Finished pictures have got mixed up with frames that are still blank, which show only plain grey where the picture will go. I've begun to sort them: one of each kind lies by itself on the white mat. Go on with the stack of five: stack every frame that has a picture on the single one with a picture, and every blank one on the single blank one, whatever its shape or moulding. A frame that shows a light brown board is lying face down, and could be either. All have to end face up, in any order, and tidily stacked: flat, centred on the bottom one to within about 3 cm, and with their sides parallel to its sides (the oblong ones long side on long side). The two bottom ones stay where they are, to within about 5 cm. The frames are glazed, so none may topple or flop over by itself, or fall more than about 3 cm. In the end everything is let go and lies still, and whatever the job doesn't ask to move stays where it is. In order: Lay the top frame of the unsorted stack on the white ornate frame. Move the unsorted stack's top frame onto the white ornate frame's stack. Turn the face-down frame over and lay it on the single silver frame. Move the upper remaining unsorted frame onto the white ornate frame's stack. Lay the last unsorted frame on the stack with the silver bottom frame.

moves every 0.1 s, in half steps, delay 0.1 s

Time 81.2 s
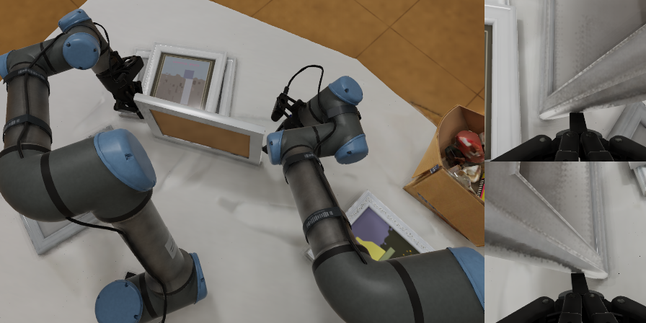C571 R517760342442578477525544586000 L427760369537578450475456414001

R502498499459496503500 L498498501464506520499
R502498499460492499500 L498498501465510524499
R502496499459486495500 L498498499468512528500
R502496501462486496500 L498498499470516527500
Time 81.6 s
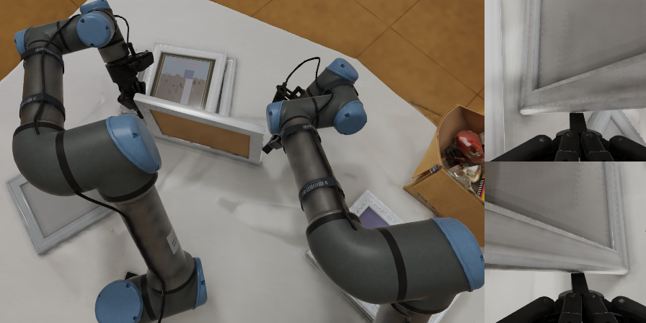C571 R518760342444569455522565573000 L426760369523569432478435427001

R500496500463488500500 L498498501470518527500
R500498500464494506500 L498498501470518527499
R500498500465496508500 L498498501472518525499
R502498501465498510500 L498498499469518523500
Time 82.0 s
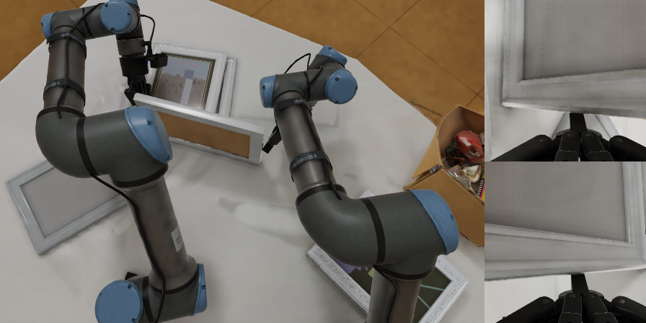C571 R517759342446555437516581557000 L426760368504557418483420443001

R502496501465500510500 L498496501469518521499
R502496499461500511500 L498498501464512518499
R502496499460500511500 L500498500461506515499
R501498502460500511500 L500498500458502512500
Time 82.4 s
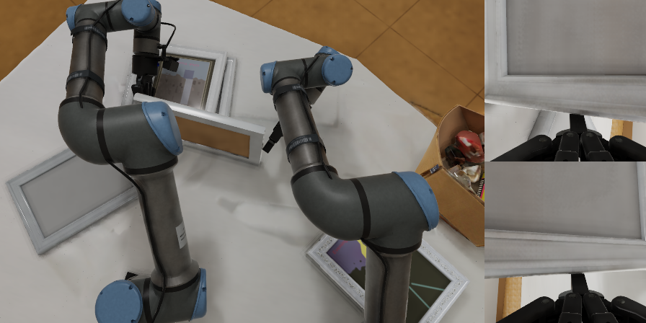C571 R517759342443538427511591539000 L426759368492540409489409461001

R501498502460502513500 L500496500460502511499
R501498502472502510500 L500498500471500508499
R499498502485502506500 L502500501485500504499
R497498503 L504500501
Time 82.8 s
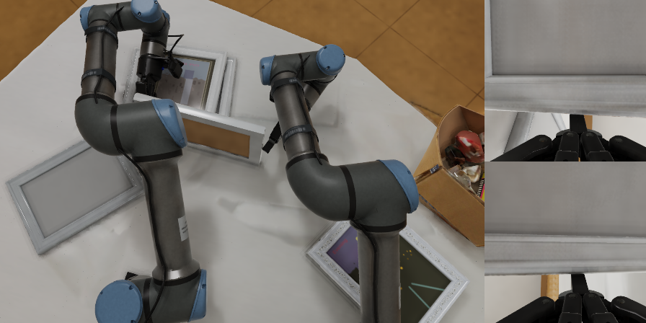C571 R517759342441517421505598518000 L426759368489518402495402482001

R497498503 L506498500
R497490503 L506492498
R497482503 L506484498
R497484503 L506484498
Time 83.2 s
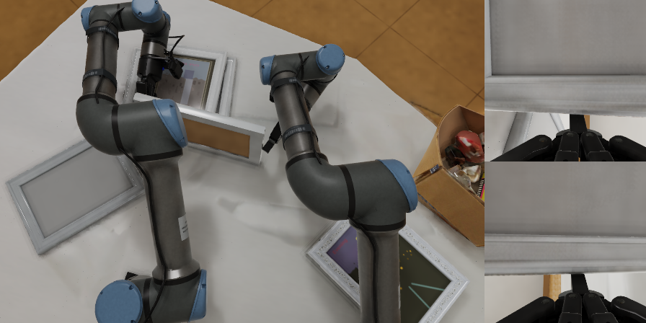C571 R517759342441516421505599516000 L426759368489517402495402483001

R497488503 L506486500
R497494503 L506492500
R497494503 L506492500
R497494503 L506494498
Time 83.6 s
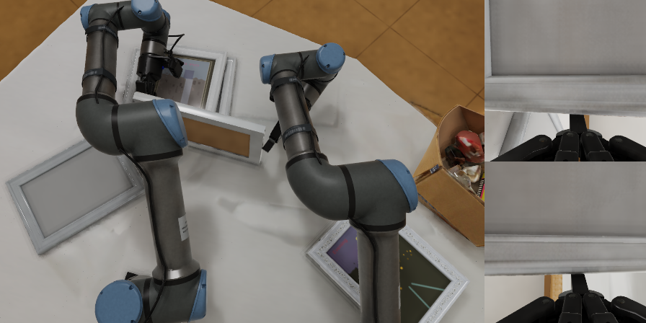C571 R517758342441516421505599516000 L426758368489517402495402483001

R497494503 L506494498
R497494503 L506494498
R497494503 L506494498
R497494503 L506494498
R497486503 L506488498
R495478504 L506480500
R495478504 L506480500
R495486504 L506484500
R497492503 L506490498
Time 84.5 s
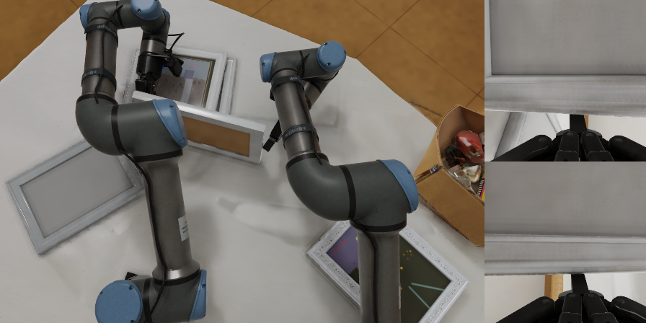C571 R517756342441516421505599516000 L426756368489517402495401484001

R497492503 L506490498
R495492504 L506492498
R495492504 L506494498
R495492504 L506494498
R497494503 L506494498
R497494503 L506494500
R495494504 L506494500
R489470505506500498500 L498468494506496498500
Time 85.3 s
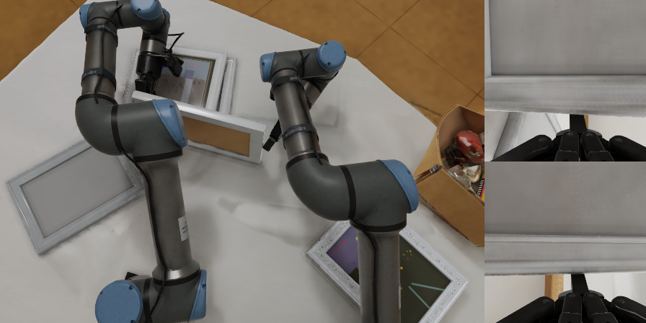C571 R517756342441516421505599516000 L426756368489517402495402483001

R483444505512498497500 L490446488510494497499
R476434505520496497500 L481436483517492495499
R474444503524494495500 L478444481521492494499
R472464504524494495500 L478464481523492494499
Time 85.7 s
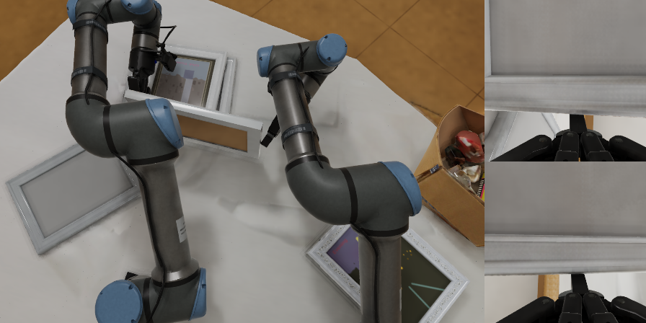C571 R515748342443523421507597524000 L423748366492524403494403477001

R472478504523494494500 L478478481523492494499
R474488505522494496500 L481488483523492494500
R474490503524494495500 L480490481523492494500
R474492503524494497500 L481492483523494494499
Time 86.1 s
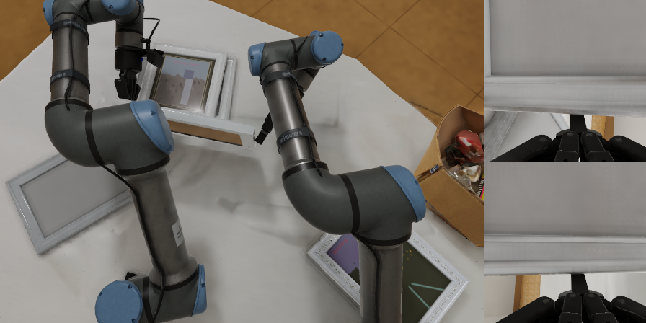C571 R511745343448537423509592539000 L418745363498540408491409461001

R474494503524494495500 L481494483523494494499
R474494505524494497500 L481494483524494495500
R474494503526494495500 L480494481524492495499
R474492503526494497500 L481494483524492495499
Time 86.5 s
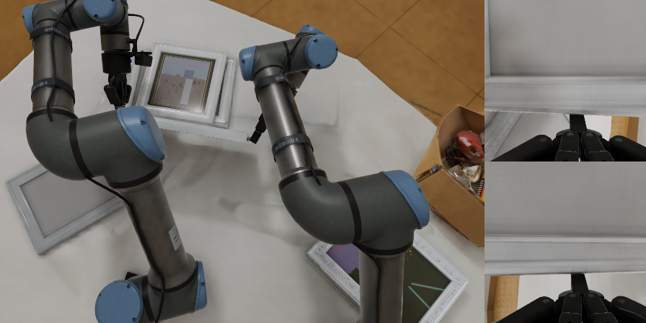C571 R508745343451549427509586551000 L414745360502551414490415449001

R474492503524494497500 L481494483524492495499
R472494504524494497500 L481494483526492495499
R472494504524494497500 L480496481524494495499
R472494504524494497500 L481494483524494495499
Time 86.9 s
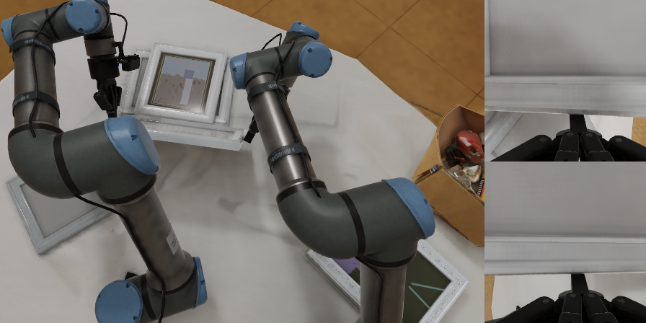C571 R504745344456560434509577564000 L410745357507563423491423436001

R472492504525494499500 L481496483524494495500
R474492503525494499500 L481494483524492495499
R472492504525494499500 L481496483524494495500
R472494504525494499500 L480494481524494497500
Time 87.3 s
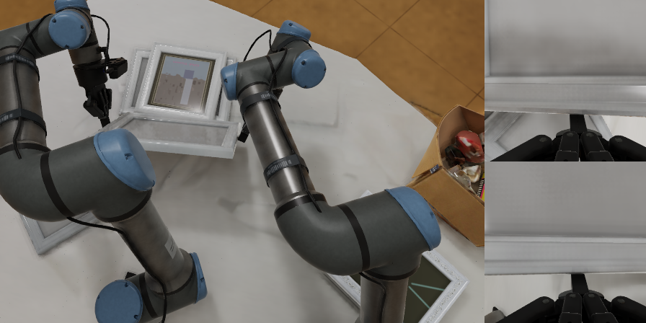C571 R499745345459572443507565576000 L405745354511575435492435424001

R471494502525494499500 L481496483524494497500
R474492503525494499500 L483494482524492497500
R472492504525494499500 L481496483526492497500
R472492504525494499500 L481496483524494497499
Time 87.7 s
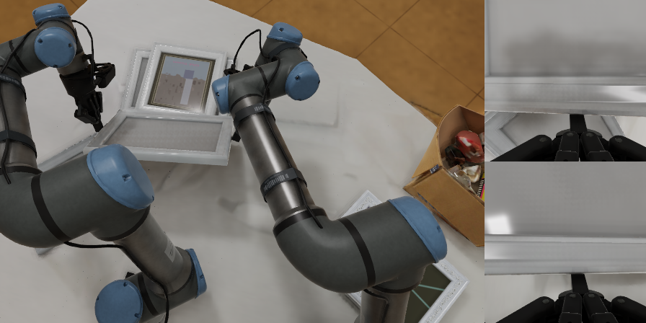C571 R496745345462579452506554584000 L401745351514583446494446416001

R472492504525494499500 L481496483524494497500
R472492504525492501500 L481496483524494497499
R470492504525492501500 L480494481526494497499
R469492502525492501500 L479496483527494499499
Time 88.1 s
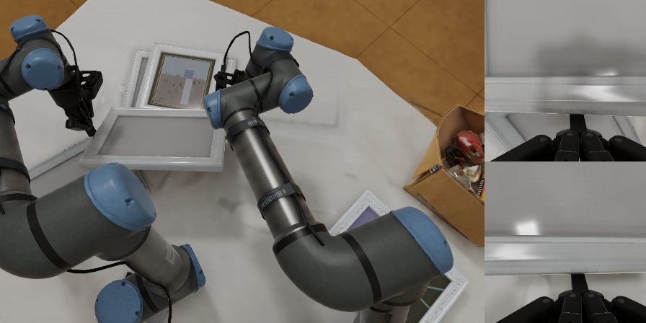C571 R491744346465586463502541591000 L397745348517590460497460409001

R470492504527494501500 L479496483527494499500
R470492504525494501500 L481496483525492499499
R470492504525494501500 L481494483525492499500
R469492502526492503500 L481496483525492499500
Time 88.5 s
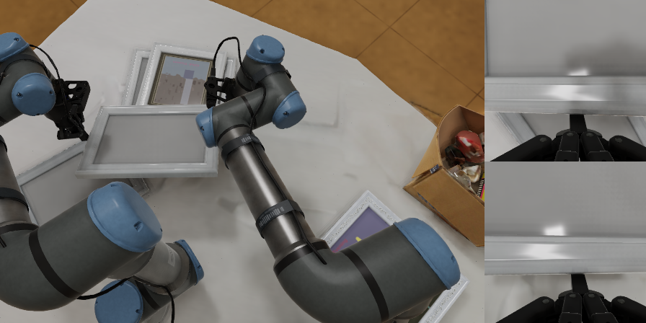C571 R487744347466591475499526597000 L392744345518595475501475403001

R469492502528492503500 L481496483525494499499
R469492502526492503500 L481498483525494499499
R468492503525494501500 L479496483525494501500
R469492502524494504500 L481498483525494501499
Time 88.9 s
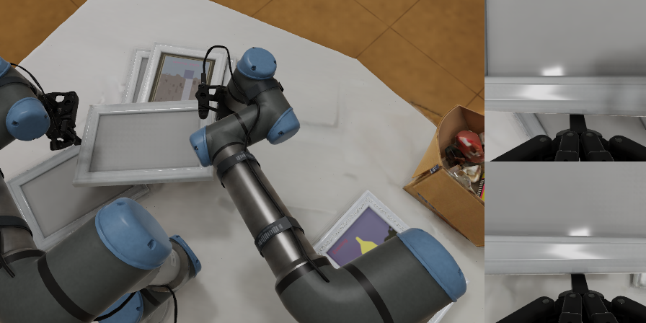C571 R482744347466594490494508599000 L387744342518598493506492401001

R468494503521494502500 L479498483521494502500
R468496503519492503500 L481502483519494501499
R466498503518492503500 L478502481517494501499
R467498501518492503500 L478502481518494499500
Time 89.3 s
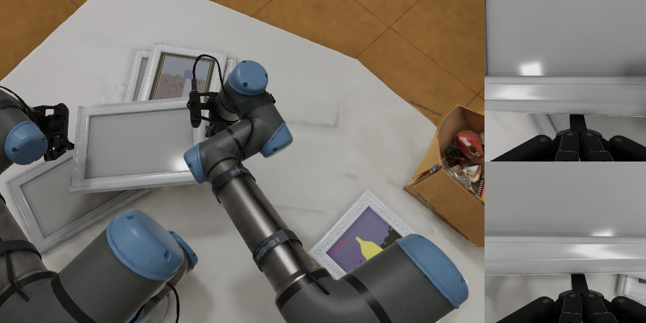C571 R477745348466594501490496599000 L383745338517598506510505401001

R469496500516494504500 L481502484516494500500
R469500500513494503500 L481504484513494501499
R469502502509494504500 L481508484506494500500
R467506501505492503500 L479510483504494501500
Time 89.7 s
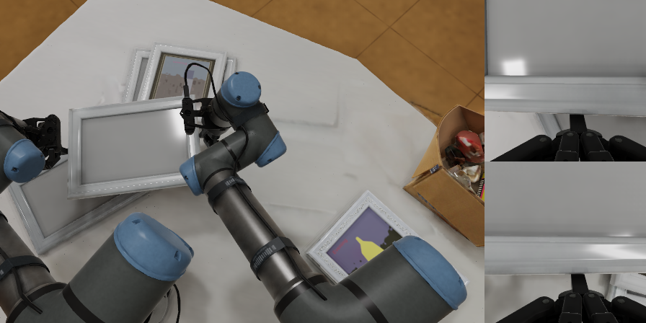C571 R473745348464593507487488598000 L379746336516598514513512402001

R466508499504492501500 L479510483504494501500
R466508499504492501500 L479512483506494500499
R466506503507494502500 L479510483506494500499
R468508503505494503500 L481512483506494498500
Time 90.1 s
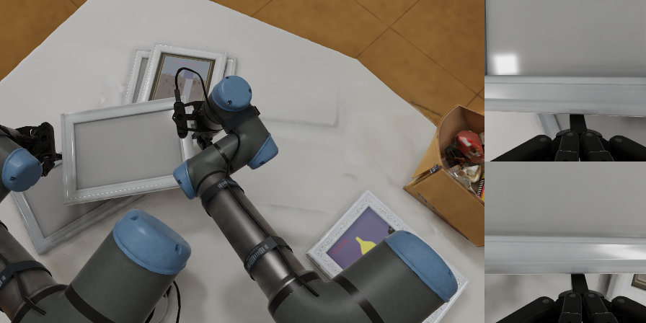C571 R467748349464593508482485597000 L374748332515597518518515403001

R469508500505494503500 L481508483504496501500
R468508498502492501500 L481510484504496499499
R467508501502492501500 L481512484502496499499
R465512501500492500500 L479514483500494500499
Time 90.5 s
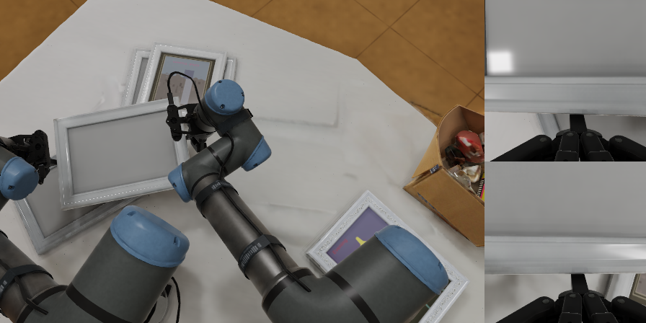C571 R463750349463593508479483596000 L370750329514597520520517404001

R465510499501494502500 L479516483500494500500
R465508499501494502500 L479514483500494500499
R465508499501494502500 L481516483501494498499
R465510501501492502500 L481514483499494498500
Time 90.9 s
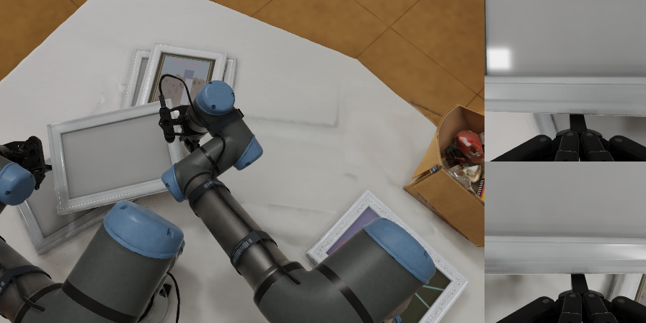C571 R457753349463593507476483596000 L365753326513597521524517405001

R467508501501494502500 L481514484
R466508499501494502500 L481514484500494500499
R465508499501494502500 L481516484
R465510499501492502500 L481516483502494499499
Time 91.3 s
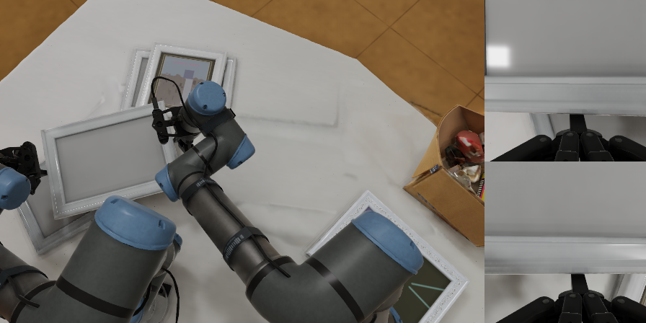C571 R453756349463593506473483595000 L362755323512597521527517405001

R463508502501492502500 L479516483502494499499
R463508500501492502500 L479516483499494498500
R463508500501494502500 L479516483499494498500
R464510498501494502500 L481514483499494498500
